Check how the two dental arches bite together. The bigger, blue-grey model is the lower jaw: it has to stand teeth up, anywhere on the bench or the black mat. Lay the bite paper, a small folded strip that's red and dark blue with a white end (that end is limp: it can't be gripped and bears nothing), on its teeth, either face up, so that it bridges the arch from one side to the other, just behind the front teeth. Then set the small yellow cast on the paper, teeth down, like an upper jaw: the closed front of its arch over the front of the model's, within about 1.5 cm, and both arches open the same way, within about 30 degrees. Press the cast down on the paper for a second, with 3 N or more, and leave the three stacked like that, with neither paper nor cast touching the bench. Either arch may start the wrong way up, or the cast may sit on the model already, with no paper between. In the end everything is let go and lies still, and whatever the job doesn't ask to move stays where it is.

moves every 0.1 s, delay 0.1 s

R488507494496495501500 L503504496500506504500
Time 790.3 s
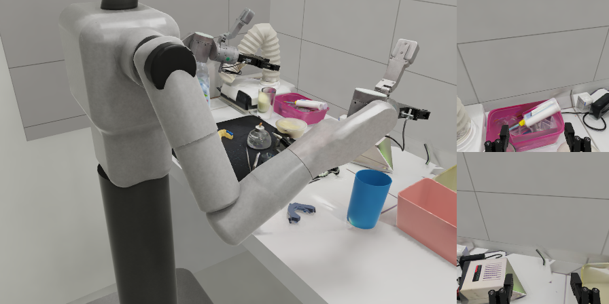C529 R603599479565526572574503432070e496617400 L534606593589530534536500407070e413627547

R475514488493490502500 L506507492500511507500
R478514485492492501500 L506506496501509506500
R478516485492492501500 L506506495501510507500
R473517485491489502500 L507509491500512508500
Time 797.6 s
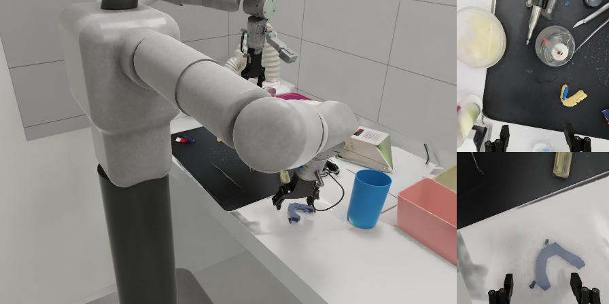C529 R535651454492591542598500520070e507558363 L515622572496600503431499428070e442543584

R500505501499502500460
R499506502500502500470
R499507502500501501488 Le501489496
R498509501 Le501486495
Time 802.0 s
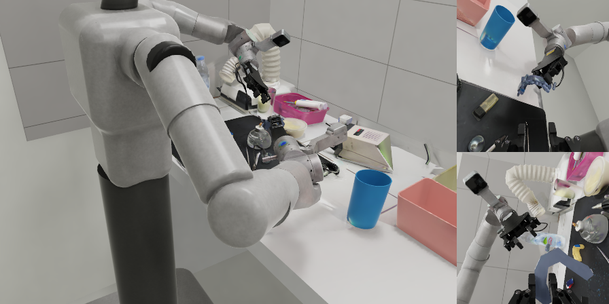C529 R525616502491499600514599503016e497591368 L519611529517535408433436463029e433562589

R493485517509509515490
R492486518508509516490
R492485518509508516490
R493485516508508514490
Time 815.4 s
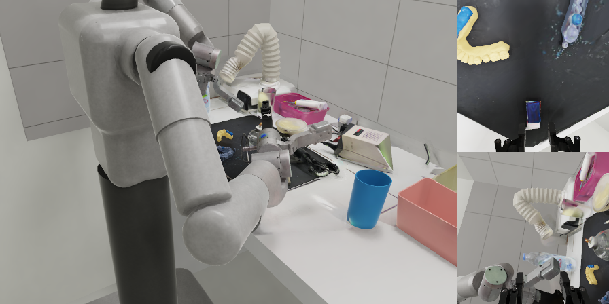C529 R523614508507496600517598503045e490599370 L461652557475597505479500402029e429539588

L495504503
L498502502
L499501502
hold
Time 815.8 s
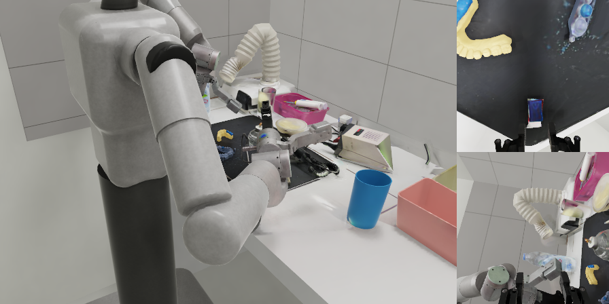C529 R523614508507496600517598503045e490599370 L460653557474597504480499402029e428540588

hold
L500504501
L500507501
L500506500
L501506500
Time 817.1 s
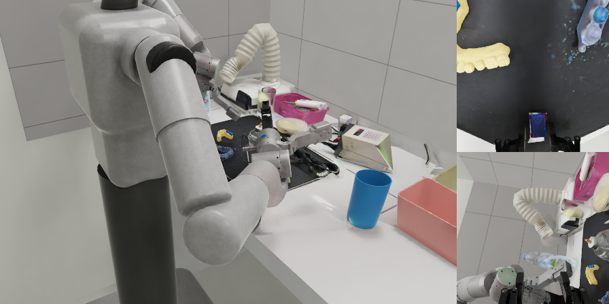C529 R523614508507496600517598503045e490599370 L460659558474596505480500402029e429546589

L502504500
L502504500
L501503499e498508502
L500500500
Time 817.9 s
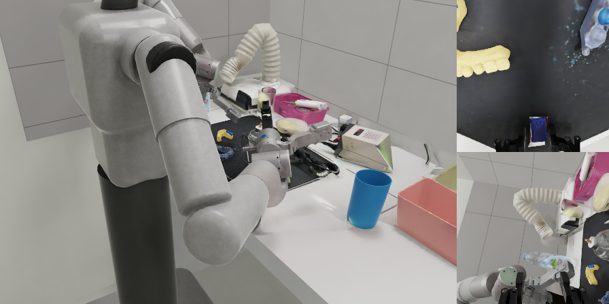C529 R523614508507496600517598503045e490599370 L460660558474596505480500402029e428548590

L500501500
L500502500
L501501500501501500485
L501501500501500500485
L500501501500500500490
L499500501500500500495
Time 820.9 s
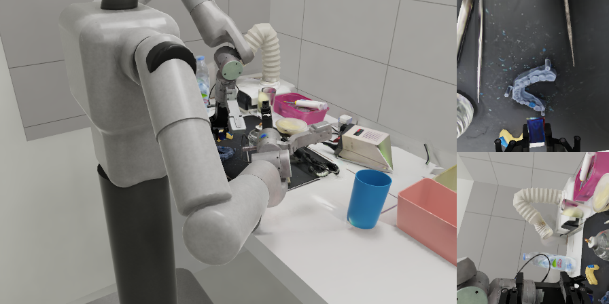C529 R523614508507496600517598503045e490599370 L490649542492596525404499472018e458527563

L508499497500506500500e501506504
L507500494499505500500
L504499496499503500500
L502499498
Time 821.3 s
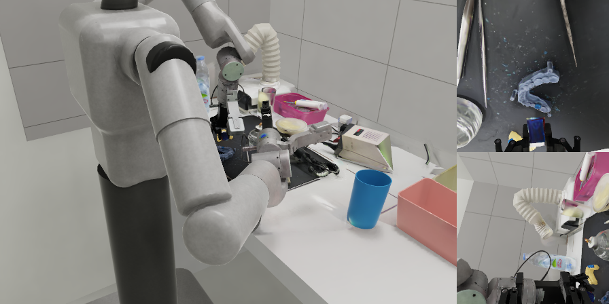C529 R523614508507496600517598503045e490599370 L492649541494596526402499479018e459528562

hold
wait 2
L503504493500505499500
L506508485500511499500
L504512483500511500500
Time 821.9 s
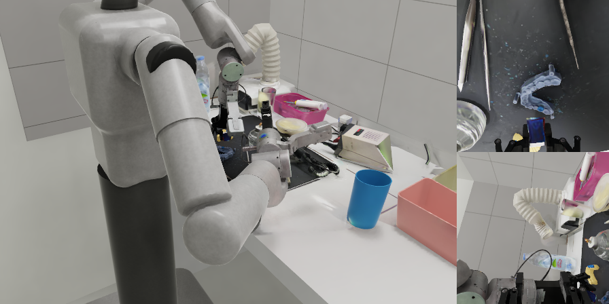C529 R523614508507496600517598503045e490599370 L494650539497596526401500486018e461529562

L502513487500508501500e508517501
L501513493500504500500e505520508
L499512495
L499507498499500500515
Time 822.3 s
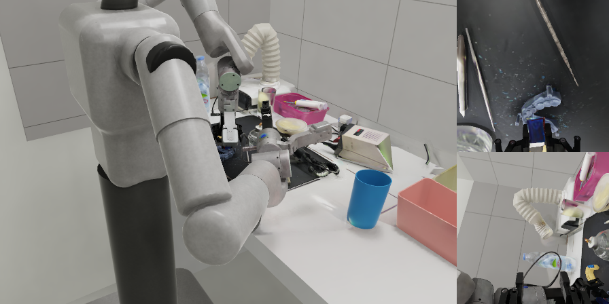C529 R523614508507496600517598503045e490599370 L494655536498596526400500493018e463533561

L500502499500500500515
L500500500500500500511
hold
hold
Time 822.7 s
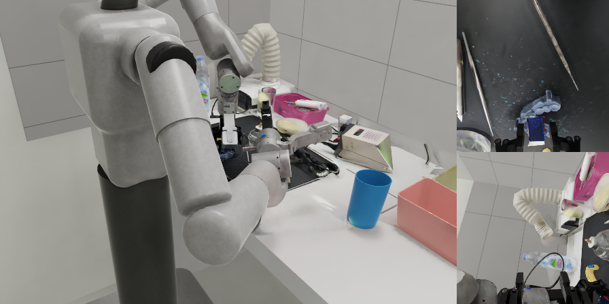C529 R523614508507496600517598503045e490599370 L494655535498596526400500493032e464534562

hold
hold
L500489510500497500538
L499478520500495500538
L499482532500492500526e477490520
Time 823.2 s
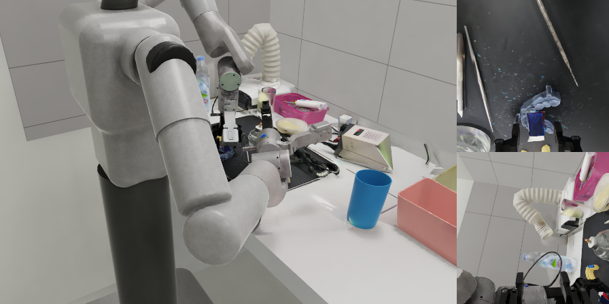C529 R523614508507496600517598503045e490599370 L494651539497597526401500490063e461533564

L497493536500491500507e478500523
L496499533500491500500
L497500520500495500500
L499499517500496500500
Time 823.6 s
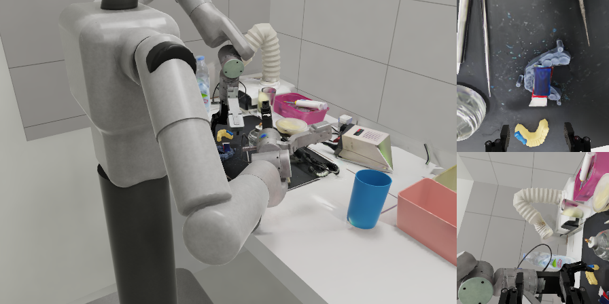C529 R523614508507496600517598503045e490599370 L493649551494597525402500480069e454532571

L498499517500495500500e488508514
L499499518501495500500e487510516
L498501512499496500500
L499501509
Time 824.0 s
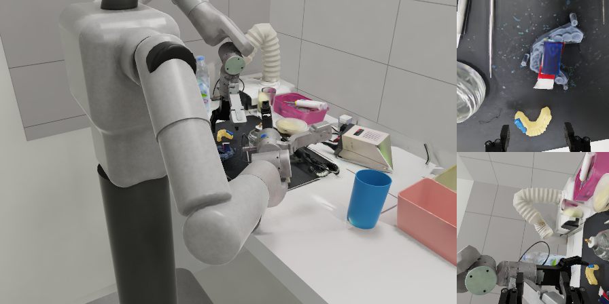C529 R523614508507496600517598503045e490599370 L493649557493597525403500475069e450533574

L499500509500498500500
L499499509500497500500
L499499509e492509510
L499500508500498500500e492511511
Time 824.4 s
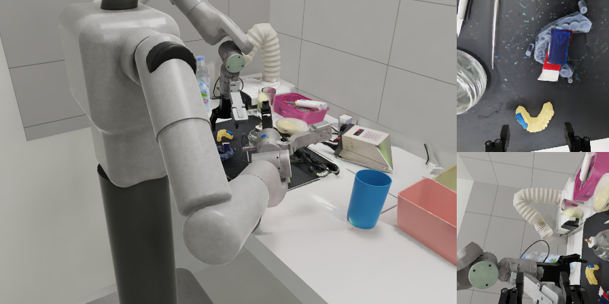C529 R523614508507496600517598503045e490599370 L493649561493596526404500473069e449534576

L498501504
L499500502
hold
hold
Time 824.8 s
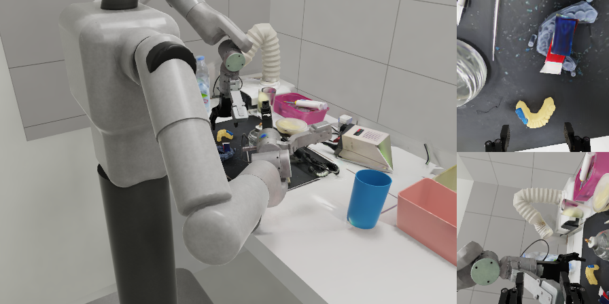C529 R523614508507496600517598503045e490599370 L493649562493597525404500471069e447537578

hold
L500511503
L500521506
L498525505
L497523502e502524506
L498514500500500501460e500517505
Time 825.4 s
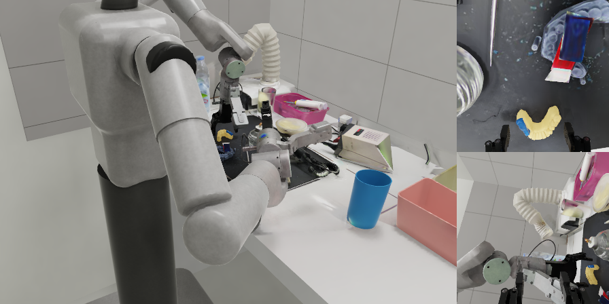C529 R523614508507496600517598503045e490599370 L493657564493596526404501472069e448541579

L498506498499499501460
L501500499500499500460
L500500499500500500460
L500500499500500500460
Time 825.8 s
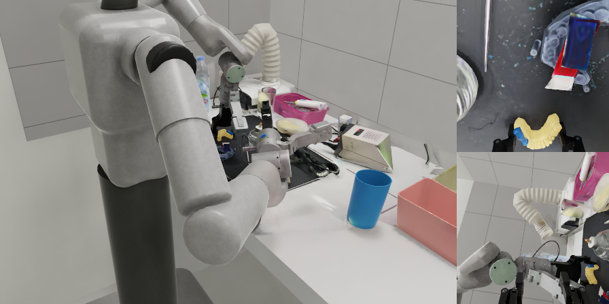C529 R523614508507496600517598503045e490599370 L492658564492596525404500471052e448544580

L500500499500500500460
L502487496497500499490
L505473492495501498490
L515463482489502495490
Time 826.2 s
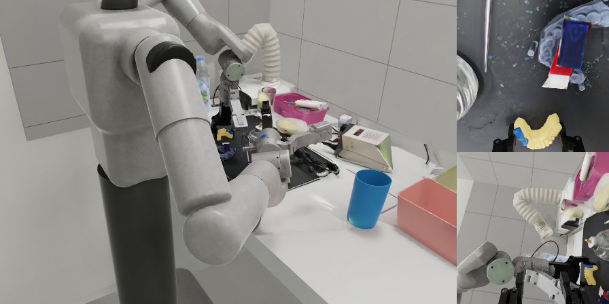C529 R523614508507496600517598503045e490599370 L493654562493597522404499471052e445542581

L521460471484502494490e476492510
L523461469482502493490e477499511
L524464469482502492490
L522466472482502492490
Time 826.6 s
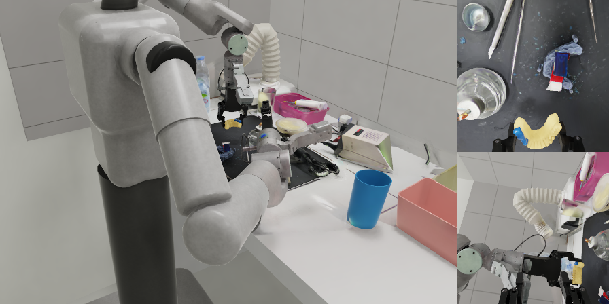C529 R523614508507496600517598503045e490599370 L501639549501600497403500475052e438539584

L521467473482502493490
L519469476482502493490
L518471477482502493490
L516475479482502494490
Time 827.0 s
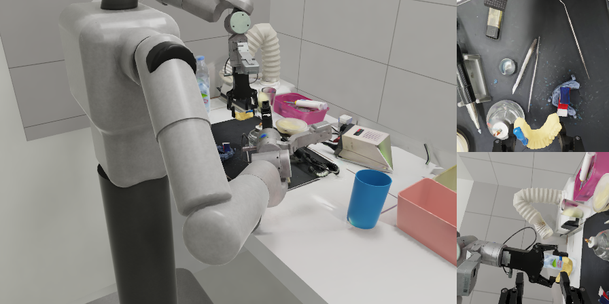C529 R523614508507496600517598503045e490599370 L509625536511594468402504479052e432541587

L515477480482502494490
L514479481482501493490
L513480483482501493490
L512482485482502494490
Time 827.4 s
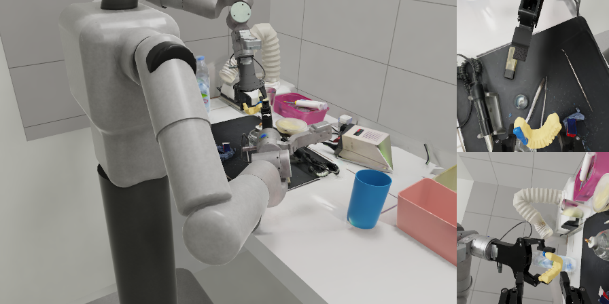C529 R523614508507496600517598503045e490599370 L514617529517583447402507481052e430545589

L511483487482502494490
L509486489482502494490
L507488490482502494490
L506491491482502494490
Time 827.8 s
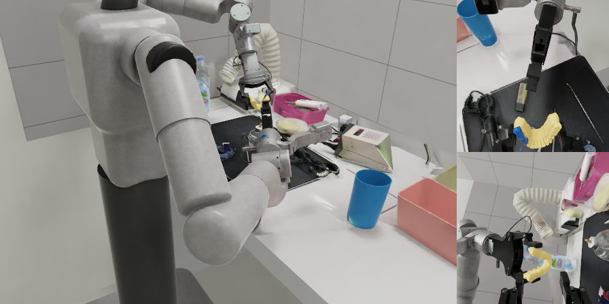C529 R523614508507496600517598503045e490599370 L518611523521565427402511482052e429552590

L505492493482502494490
L504494495482502495490
L504495496482502495490
L503498498482502494490e502528499
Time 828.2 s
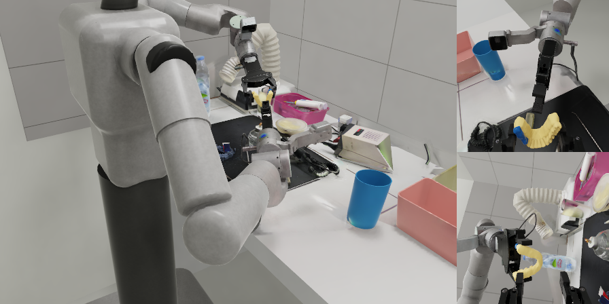C529 R523614508507496600517598503045e490599370 L519607520523541412403515482052e429560591

L501500498482502494490e503529498
L501502499489501497490
L501503500497500500490
hold
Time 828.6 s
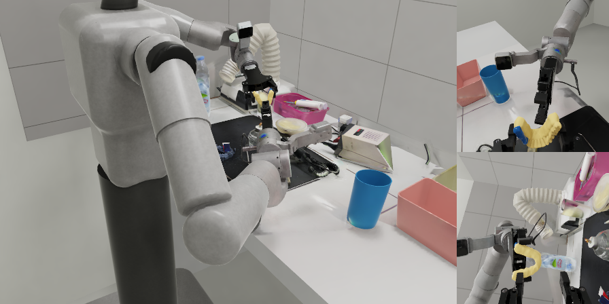C529 R523614508507496600517598503045e490599370 L520607520523526406403517482052e430567590

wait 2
R499499509498501499500
R499498516497501499500
R498494514
R500494512
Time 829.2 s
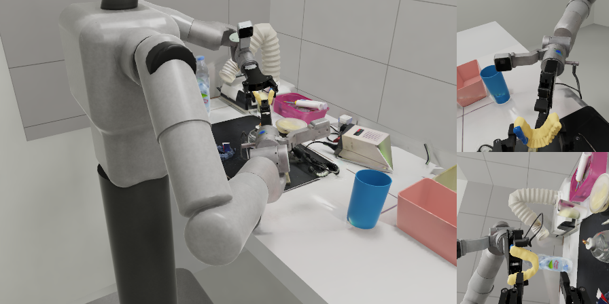C529 R523613512507498600518598500045e490601373 L520607520523526406403517481052e430567590

R500497512
R500498511500500499500
R500499507
R500499507
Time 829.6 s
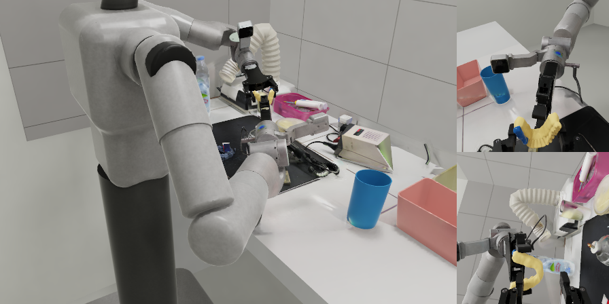C529 R523613515507498600519598500045e491604376 L520607520523526406403517481052e430567590

R500500508
R500500508
R501500508
R501500506
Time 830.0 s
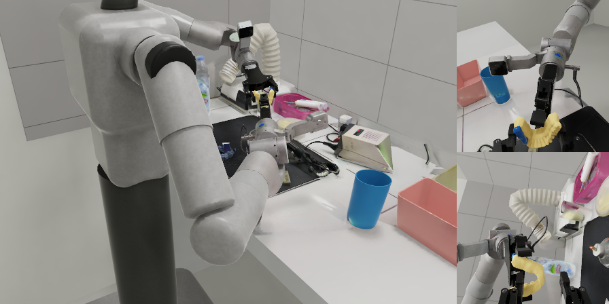C529 R523613518508499600519598500045e491606378 L520607520523526406403517481052e430567590

R500499503500500500460
R499500501500500500460
R499500500500500500466
R499500500500500500486
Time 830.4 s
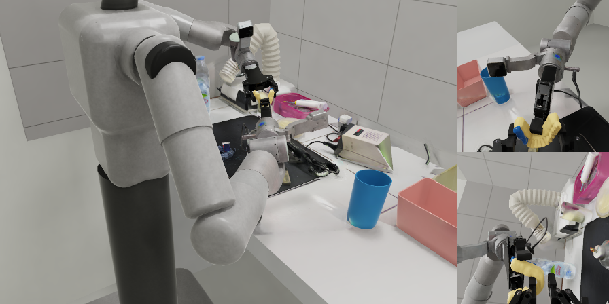C529 R523613519508499600519598500014e491606378 L520607520523526406403517481052e430567590

R499500500500500500487
R499500500500500500487
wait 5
L500500500500500500519
L500500500500500500519
L500500500500500500517
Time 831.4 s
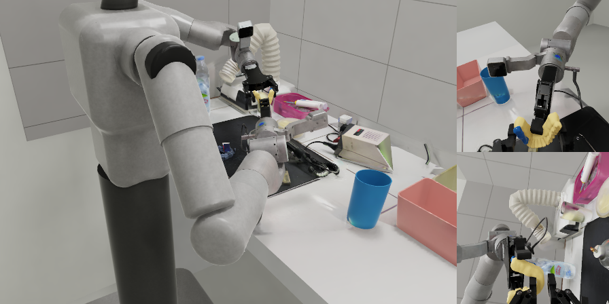C529 R523613519508499600519598500013e491606378 L520606520523526406403517482066e430567590

hold
hold
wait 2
L500498513
L500497527500499501500
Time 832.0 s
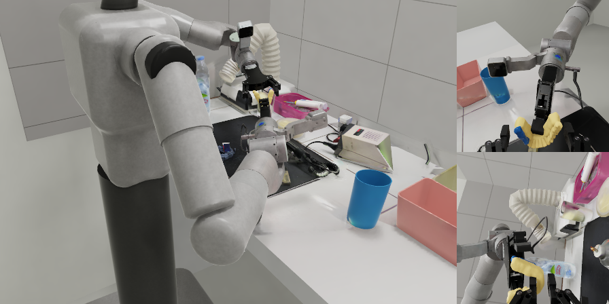C529 R523613519508499600519598500013e492606378 L520606523522526406403517482069e429566590

R497504496497497497490 L510501532503493504500
R494509491494495494490 L519507529506488507500
R494509494491492490490 L523511526507487509500
R494509499489490488490 L525513525506487509500
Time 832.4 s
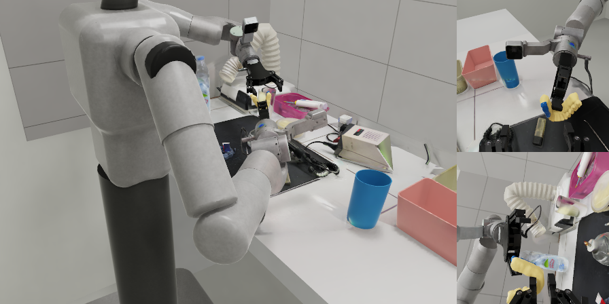C529 R520616517499508600528596492013e495603377 L527609534533535413406509468069e430564590

R494507503489490487490 L526513524506488509500
R494508504490490487490 L526513523506488509500
R493508506490489487490 L527513524507488509500
R494509506489490487490 L527514524507488509500
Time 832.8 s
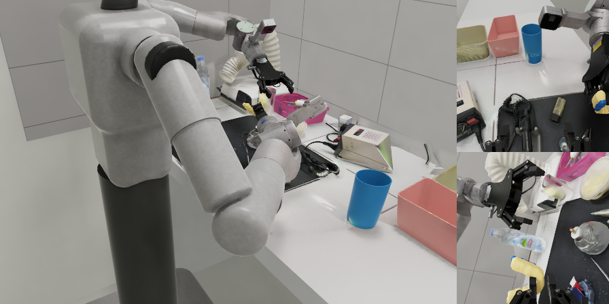C529 R517621518487526596546587483013e502601380 L538614543542547423412501452069e433562589

R494508506490490487490 L516508514504493505500
R493507507490489487490 L505503504
R494507507490490487490 L499502501
R495506507490490487490 L499502501
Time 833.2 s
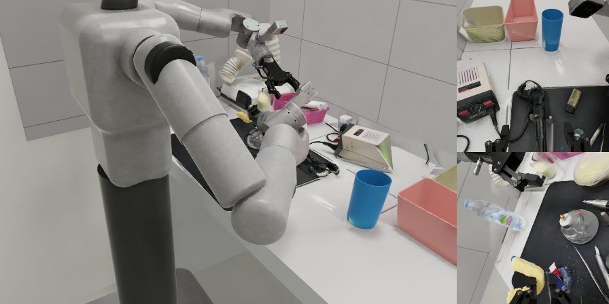C529 R514626520480542589561576478013e508601385 L541615545544550426414500449069e436562588

R493507507490489487490 L499502501
R494507508490489487490
R493507508490490487490
R493507508491490487490
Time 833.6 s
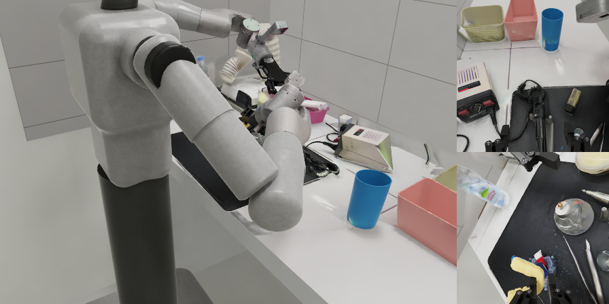C529 R510631522477561576578558477013e516601395 L541615545544550426414500449069e436562588

R493507508491489488490
R494508508490489488490e524487529
R493507509490490487490e526482530
R495507507490489486490
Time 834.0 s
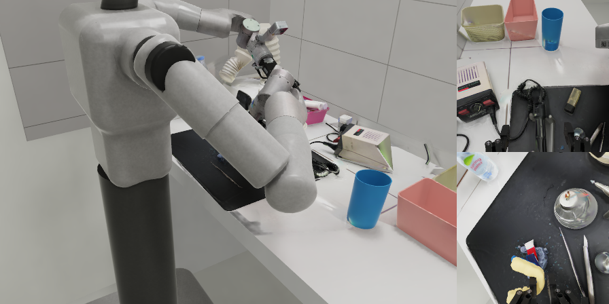C529 R508635524478574563588543481013e522599405 L541615546544550426414500449069e436562588

R494506507490489487490
R493507508490489488490e520480536
R492508509490489488490e521474538
R496508508489490486490
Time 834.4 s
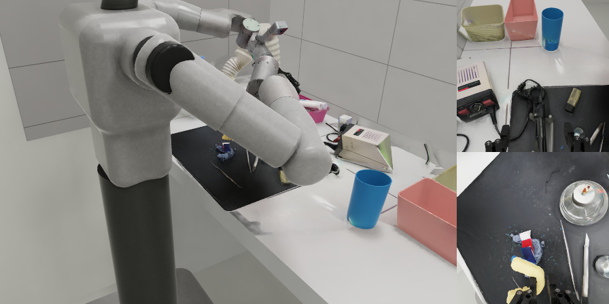C529 R504640526482586548596525490013e529593417 L541615546544550426414500449069e436562588

R498503506494494491490
R496502506495494493490e511477523
R497506503493493492490e512471525
R499504505494493491490
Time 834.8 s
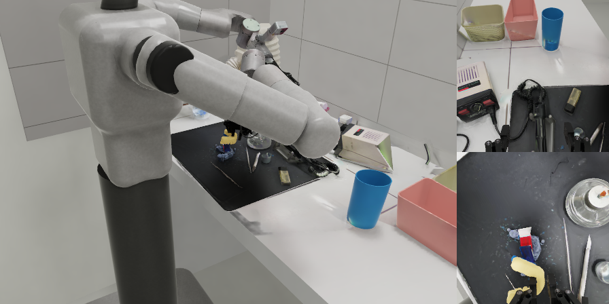C529 R502643527490593536599512499013e534584428 L541615546544550426414500449069e436562588

R501500504497496495490
R498502503497496496490e506478516
R498504502495496494490e506472521
R499503503494495492490
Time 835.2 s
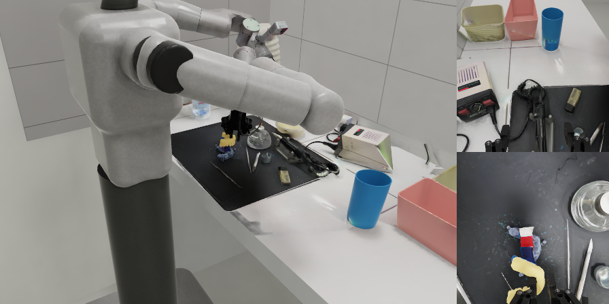C529 R501644528493595530600506503013e535578435 L541615546544550426414500449069e436562588

R499503505495495493490
R499502503497496496490e501483515
Re502486507
R504498501
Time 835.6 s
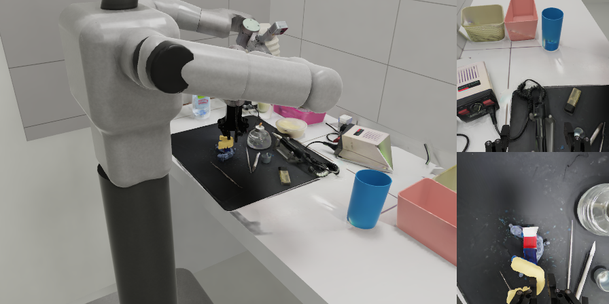C529 R500645529497597525600501508013e536572442 L541615546544550426414500449069e436562588

R502499501
hold
hold
R500502503
R500503506501499500490
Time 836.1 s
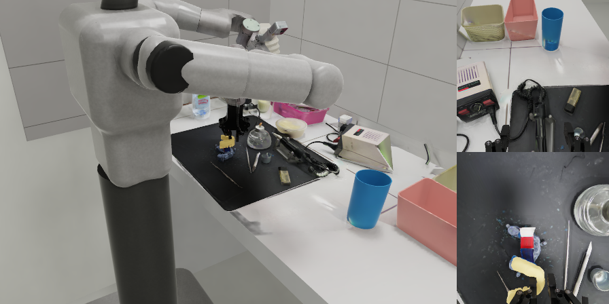C529 R501645529498597525600500508013e536570443 L541615546544550426414500449069e436562588

R499504505e501487507
R498504504500498500490e501481509
R503502506
R501501506
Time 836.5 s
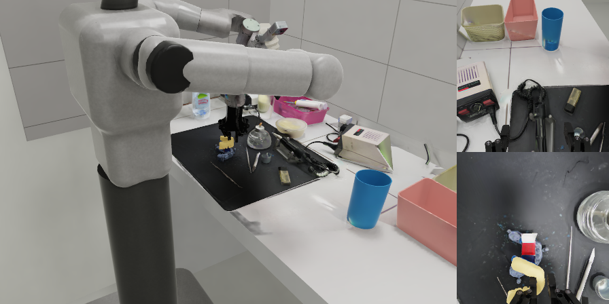C529 R501647531498597526599500510013e536567445 L541615546544550426414500449069e436562588

R499503505500498500490e499486508
R499504505e499482510
R503502505
R502502505500498499490
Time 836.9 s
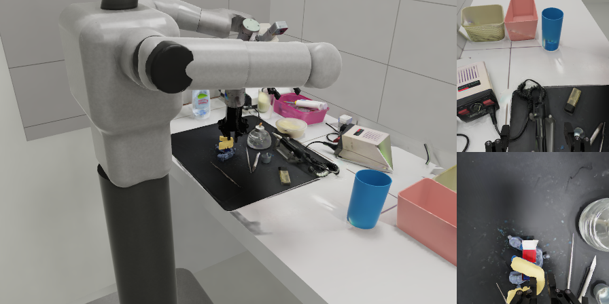C529 R501648534497596526599500512013e535563448 L541615546544550426414500449069e436562588

R500504505
R500504503500498500490e498487507
R499506501e498486508
R503505502
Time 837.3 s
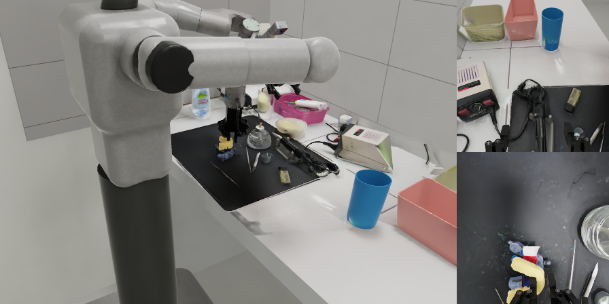C529 R500650535496596526599500514013e535561450 L541615546544550426414500449069e436562588

R502504502
R500504501
R499505500e499494504
R499505499e499493504
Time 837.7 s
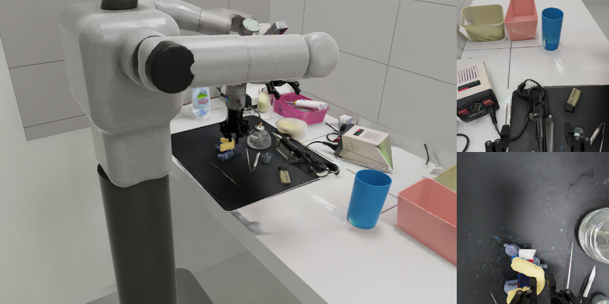C529 R500651536496596527599500514013e534560452 L541615546544550426414500449069e436562588

R501503499
R501504499
R500500500
hold
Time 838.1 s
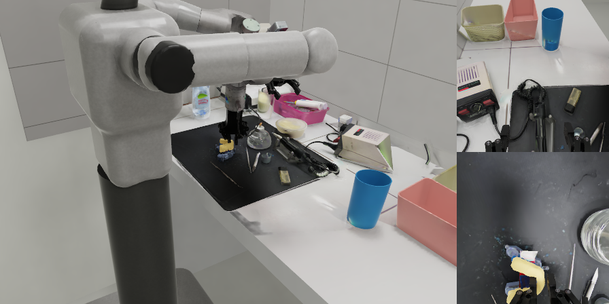C529 R500652536496596527599500514013e534558452 L541615546544550426414500449069e436562588

hold
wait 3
R500502500
R500503500
R500503500
